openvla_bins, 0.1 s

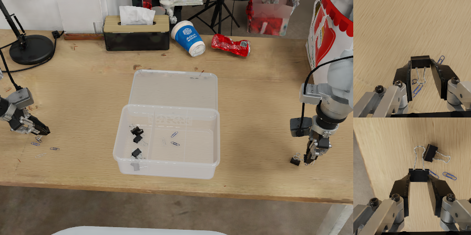R 349 104 985, -1 66 75, 16 -74 65, 24. L -371 34 1038, 43 39 82, 48 67 -57, 23. Camera 865, 1 -66 -75

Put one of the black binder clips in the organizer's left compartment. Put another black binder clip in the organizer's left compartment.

128 128 128 128 128 128 0 128 128 128 128 128 128 0
